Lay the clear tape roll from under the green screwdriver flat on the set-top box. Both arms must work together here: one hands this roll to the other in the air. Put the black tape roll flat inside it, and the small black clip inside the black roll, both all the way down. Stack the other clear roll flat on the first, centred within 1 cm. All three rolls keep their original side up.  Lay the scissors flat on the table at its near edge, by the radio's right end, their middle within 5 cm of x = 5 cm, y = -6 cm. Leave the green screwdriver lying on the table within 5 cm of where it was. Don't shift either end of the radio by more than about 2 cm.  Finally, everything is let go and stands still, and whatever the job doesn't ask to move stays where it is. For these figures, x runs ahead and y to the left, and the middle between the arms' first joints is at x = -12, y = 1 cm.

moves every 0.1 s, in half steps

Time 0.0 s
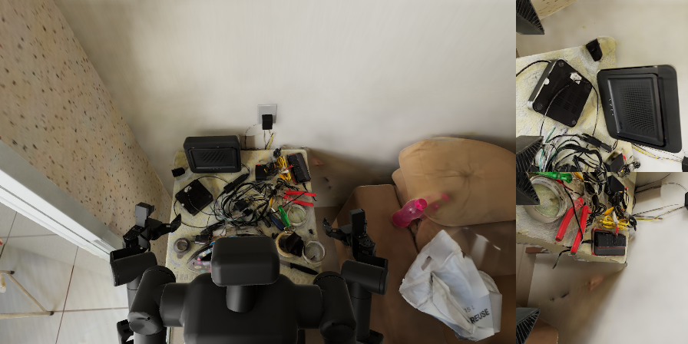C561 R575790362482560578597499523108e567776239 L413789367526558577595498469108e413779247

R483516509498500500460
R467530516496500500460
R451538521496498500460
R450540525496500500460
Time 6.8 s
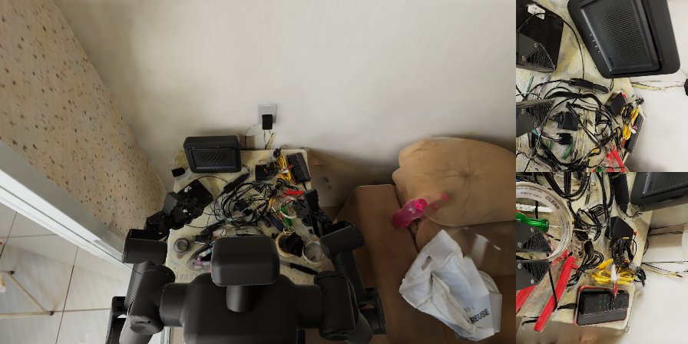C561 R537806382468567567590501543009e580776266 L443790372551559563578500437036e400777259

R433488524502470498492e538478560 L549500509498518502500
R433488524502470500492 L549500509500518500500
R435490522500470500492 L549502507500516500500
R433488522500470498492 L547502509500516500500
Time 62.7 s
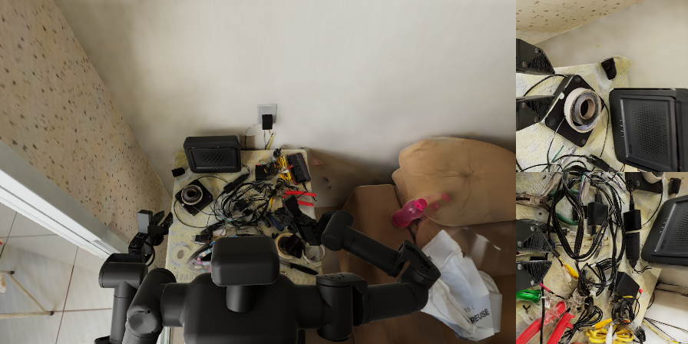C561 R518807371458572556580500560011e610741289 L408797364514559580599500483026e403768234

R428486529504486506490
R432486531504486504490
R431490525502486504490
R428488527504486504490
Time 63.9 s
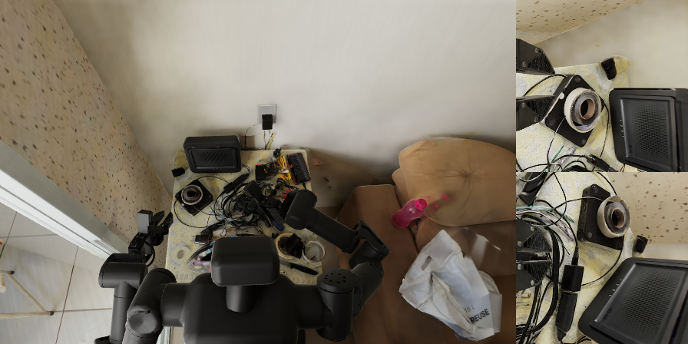C561 R478804384439564546561500580011e586757310 L408797364514559580599500483026e403768234

R427496515504486506490
R427494517504488506490
R429498515504490504490
R427496515504488506490
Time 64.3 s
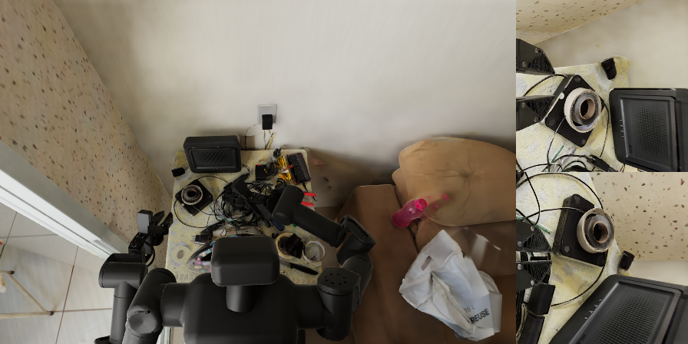C561 R462804388432561542552500585011e575759316 L408797364514559580599500483026e403768234

R429498513504490506490e445514518
R429500515504492504490e441516514
R424500509502494506490
R429502513502496506490
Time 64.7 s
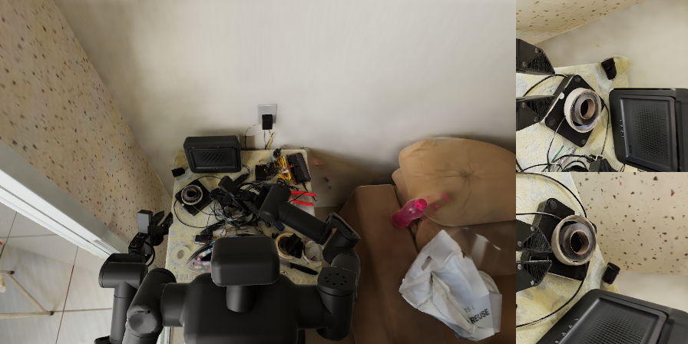C561 R448804391428558540548500588011e564761320 L408797364514559580599500483026e403768234

R456500505
R462500505502498504490
R458502507
R454502501
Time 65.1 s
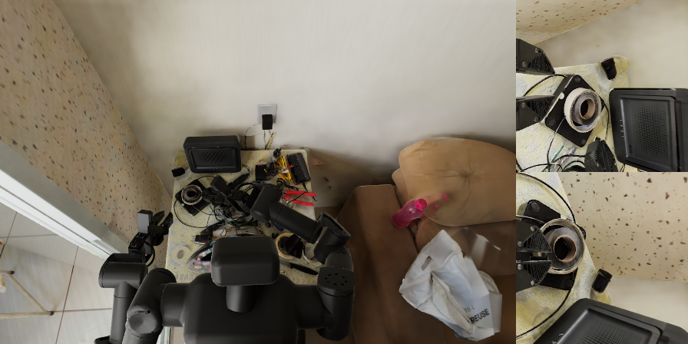C561 R440805392427556539547500588011e557762321 L408797364514559580599500483026e403768234

R470498502502500502490
R476496506
R478500503502500502490
R476500502
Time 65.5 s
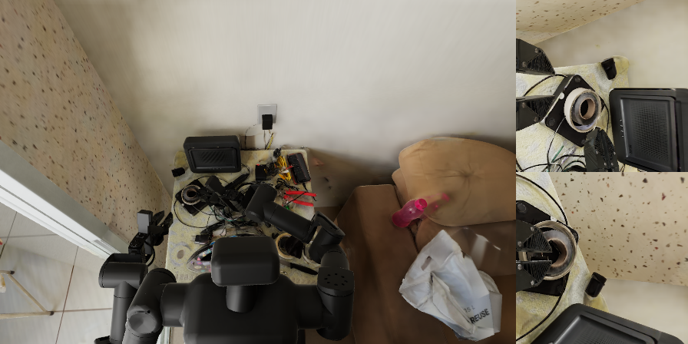C561 R435806392427555540548500588011e553762322 L408797364514559580599500483026e403768234

R480500501502498502490
R482498501e495490510
R484498501e497488512
R486498503502500502490
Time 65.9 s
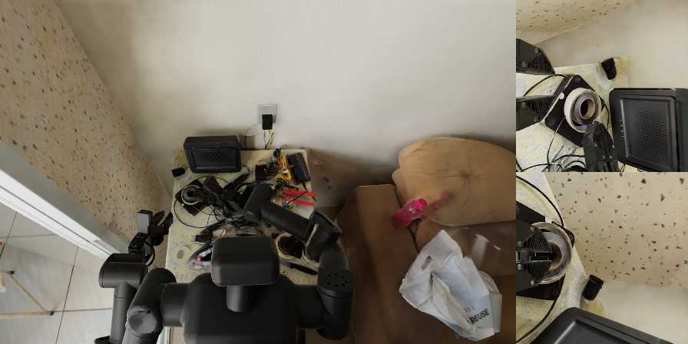C561 R432806393426554540547499588011e551761323 L408797364514559580599500483026e403768234

R484498501
R488498501
R492498499
R496498500
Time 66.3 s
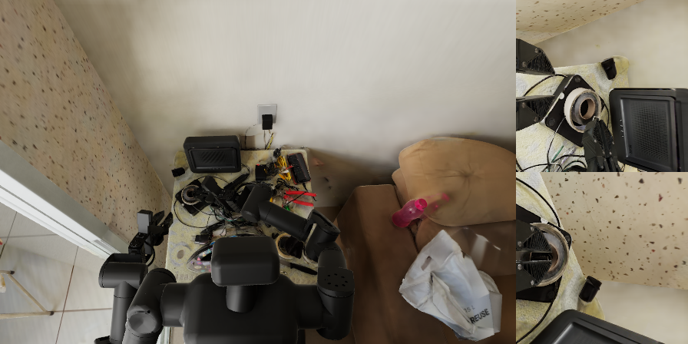C561 R431806393426553540547500588011e550761323 L408797364514559580599500483026e403768234

R496498500
R496496498
R498498498
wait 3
R496502502
R492504503
R490504503
R490504503
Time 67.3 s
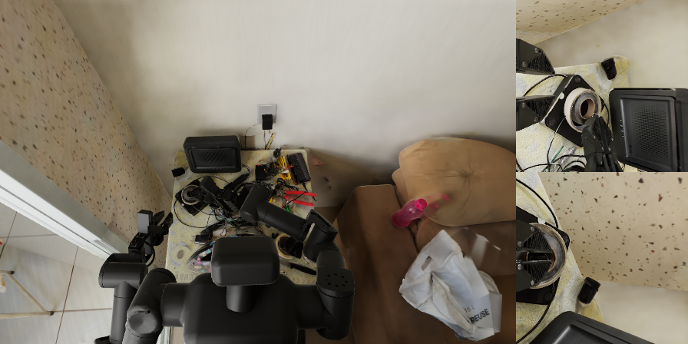C561 R429807393426553540547500588011e548761323 L408797364514559580599500483026e403768234

R490504505
R490506503
R490504505e495486512
R488506505e495484514
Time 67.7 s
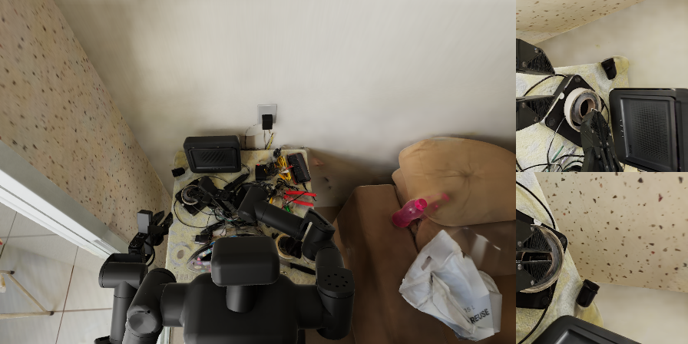C561 R427808394425553540547500588011e547760324 L408797364514559580599500483026e403768234

R492504507
R492504503
R490504503
R490504505
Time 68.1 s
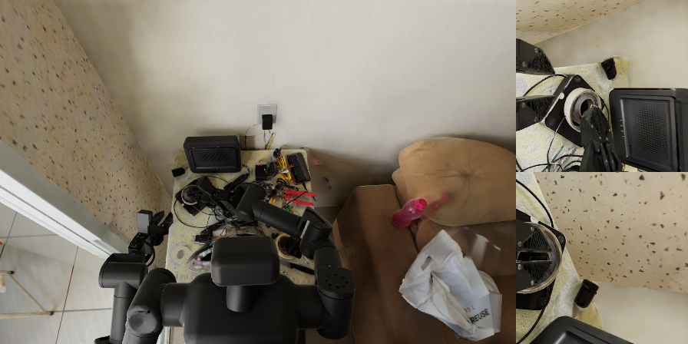C561 R425809395425553540547500588011e545759325 L408797364514559580599500483026e403768234

R490506505
R492506505
R496506502e499490508
R498506500e503488510
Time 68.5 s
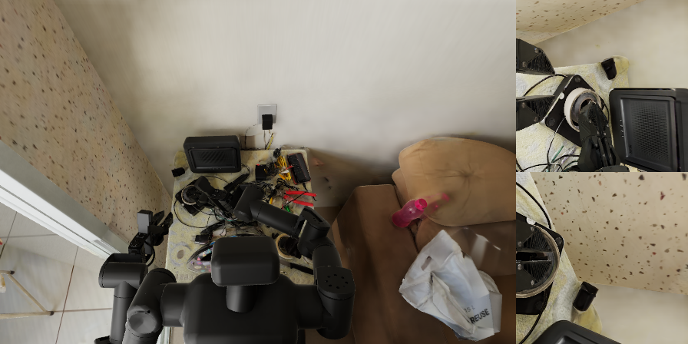C561 R423810395425553540547500588011e543758326 L408797364514559580599500483026e403768234

R502506504
R504508504
R502504502
hold
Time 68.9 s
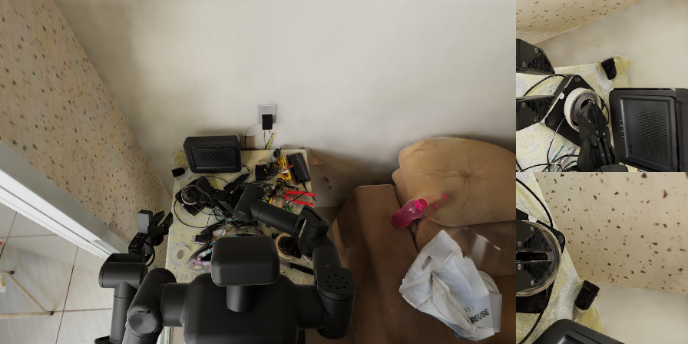C561 R424811395425553540547499588011e543758326 L408797364514559580599500483026e403768234

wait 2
R502502500500500500514
R500500500500500500514
R500500500500500500511
hold
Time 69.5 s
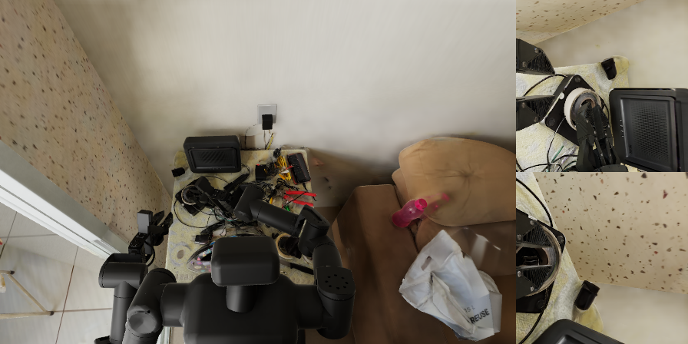C561 R424811395425553540547499588023e544757326 L408797364514559580599500483026e403768234

hold
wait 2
R510478495
R519454491
R540450495500502500500
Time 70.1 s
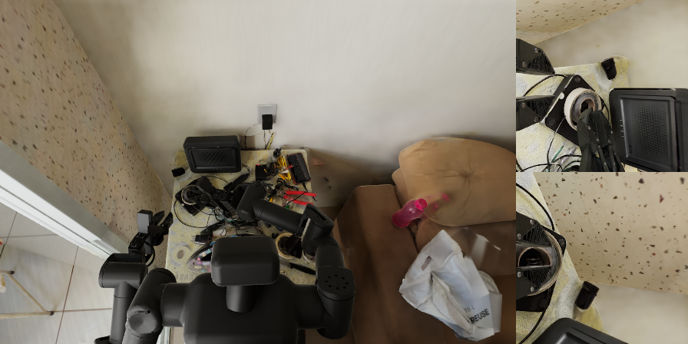C561 R427806393426554540547500588023e548757327 L408797364514559580599500483026e403768234

R554460496500504498500
R566482494498506496500
R568490494498504496500
R570498493496504494500
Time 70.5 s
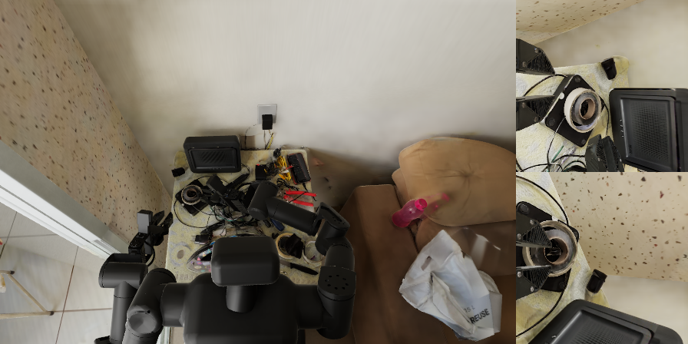C561 R440803392429557541550500587023e559756326 L408797364514559580599500483026e403768234

R570498493496506494500
R568494492498506496500
R569498489498506496500
R571500489498506494500
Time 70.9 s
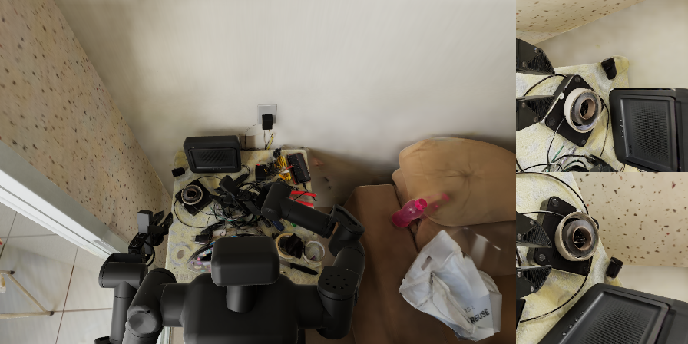C561 R454803390433561542553500585023e570755323 L408797364514559580599500483026e403768234

R569498489498506496500
R569496489498508496500e546508469
R569500487498508496500e544508465
R567498486498508500500
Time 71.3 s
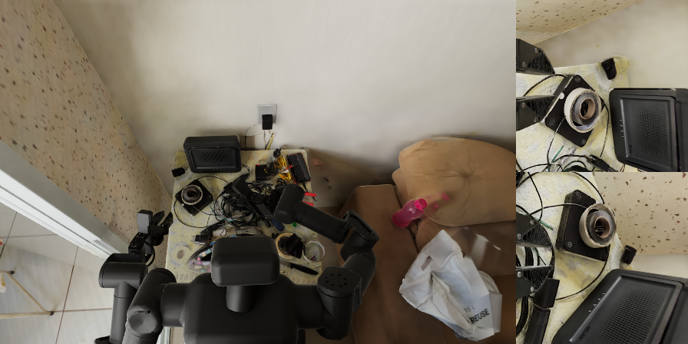C561 R468803387436563545557499582023e580755317 L408797364514559580599500483026e403768234

R571500485498510498500
R569500485498510498500
R567498482498508498500
R569500481500510500500
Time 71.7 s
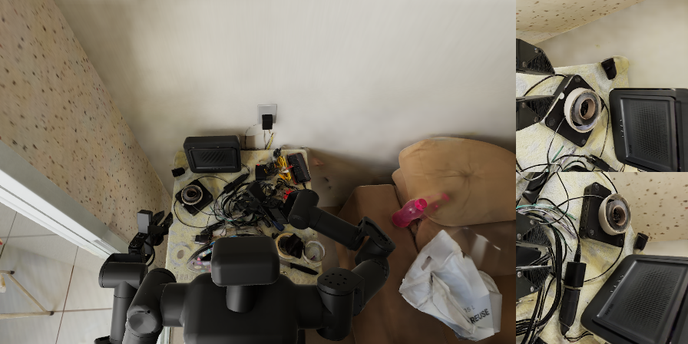C561 R482803384440564548562499578023e590753310 L408797364514559580599500483026e403768234

R567498482500510500500e545498449
R569502477500510500500e543498447
R567500480500512500500
R569502477500512500500
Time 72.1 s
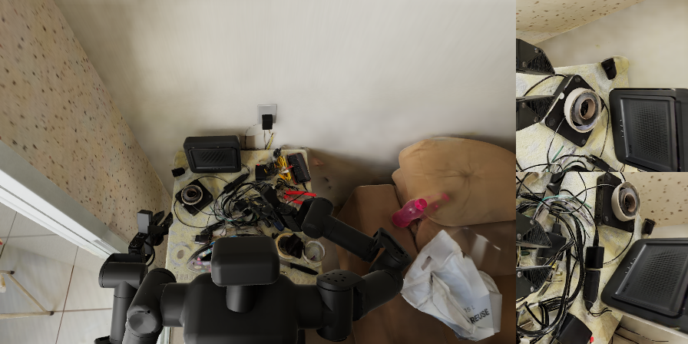C561 R496803380444564553568499573023e600750300 L408797364514559580599500483026e403768234

R567500478500512502500
R569504475500512500500
R566504472500512500500
R564502470500512500500
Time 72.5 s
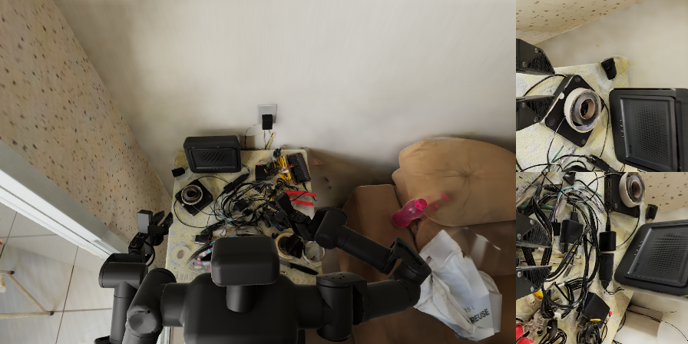C561 R509803375448563558574499567023e609744290 L408797364514559580599500483026e403768234

R566504468498512500500
R564504468498512500500
R564504466500512498500e531450450
R562504462500512500500e527446452
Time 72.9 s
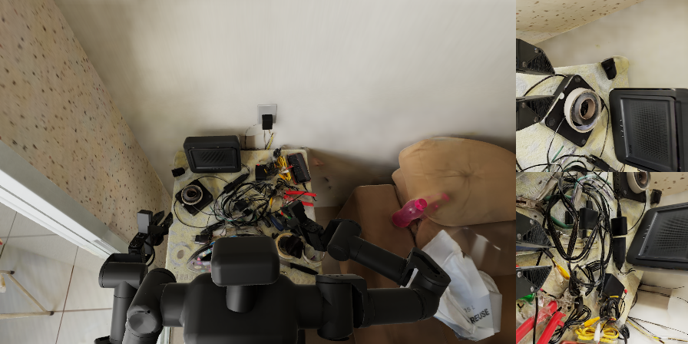C561 R522802369453563562580499560023e615733281 L408797364514559580599500483026e403768234

R562506462500512500500
R563510458500514500500
R561508456500514500500
R559512450498512498500
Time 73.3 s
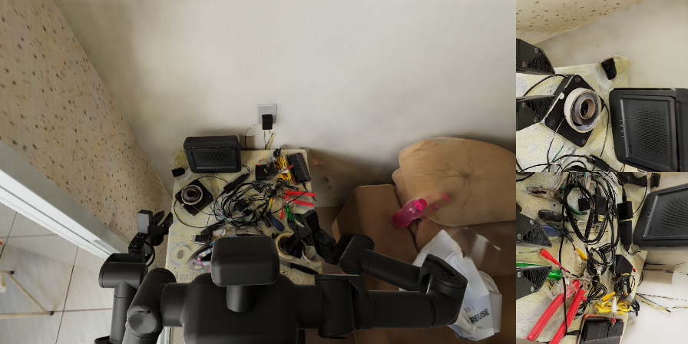C561 R534802362459561568585499552023e619719274 L408797364514559580599500483026e403768234

R557510452498512500500
R557512450498512500500
R559514448498514500500
R557512448498514500500
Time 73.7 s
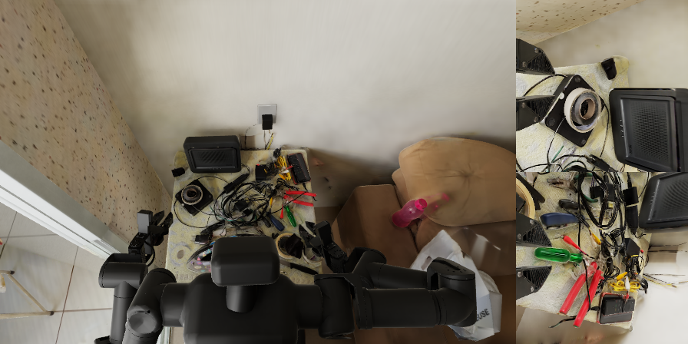C561 R544803355465560572589499545023e620708273 L408797364514559580599500483026e403768234

R557512450498514500500
R557514452498512500500
R557520452498510498500
R536516470498506498500
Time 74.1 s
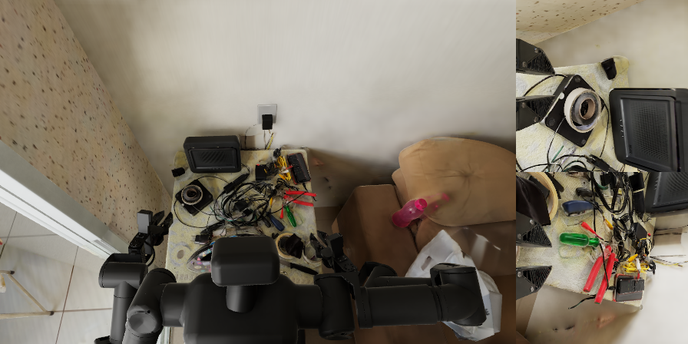C561 R556805345471560575593500537023e620701273 L408797364514559580599500483026e403768234

R528520474498504500500
R530518476
R532524472498504500500
R519514483
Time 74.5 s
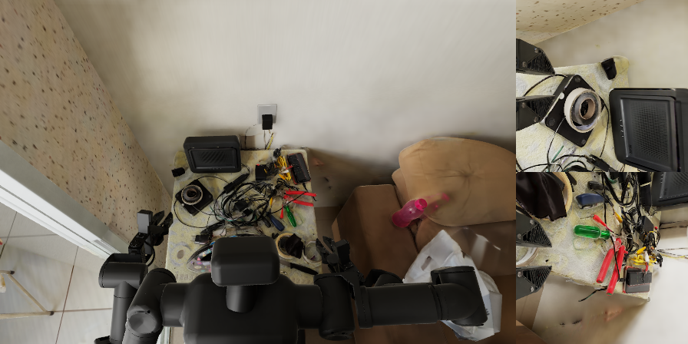C561 R562808341472560575594500535023e620701272 L408797364514559580599500483026e403768234

R515514487
R513514489
R513516487
R509512489
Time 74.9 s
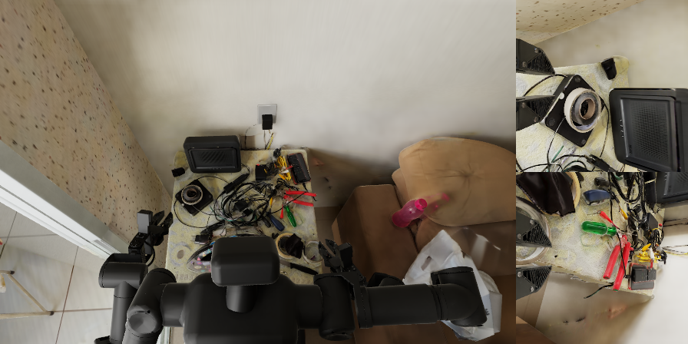C561 R564810339473560575594500534023e620702272 L408797364514559580599500483026e403768234

R509510491
R508510493
R508510493
R507508491
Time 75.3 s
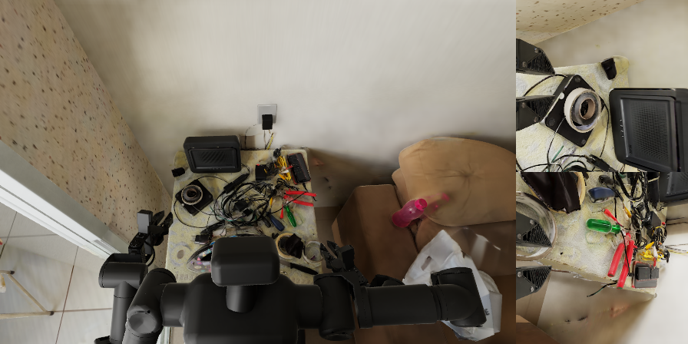C561 R566812338473560575594500534023e620703272 L408797364514559580599500483026e403768234

R506506494
R502504496
hold
hold
hold
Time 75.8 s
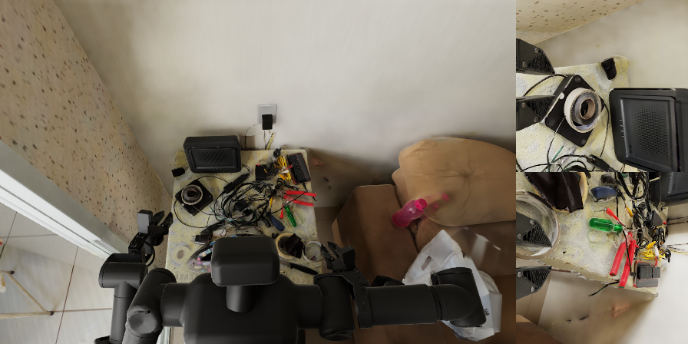C561 R567813337473560575594500534023e620704271 L408797364514559580599500483026e403768234

R498506500500500500511
R498510502500500500511
R498512502500500500508
R498512504
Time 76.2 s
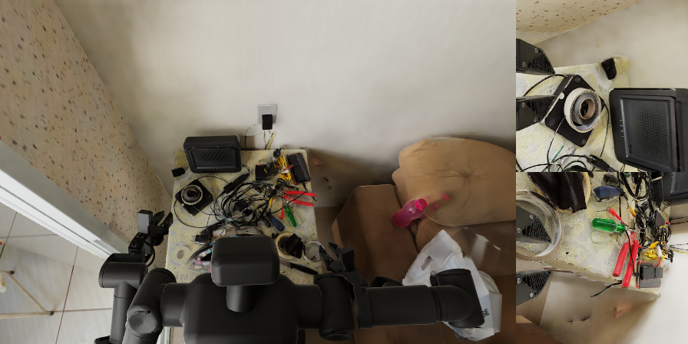C561 R566815337473560575594500534033e620706271 L408797364514559580599500483026e403768234

R498510506
R498510506
R498510506
R498510506
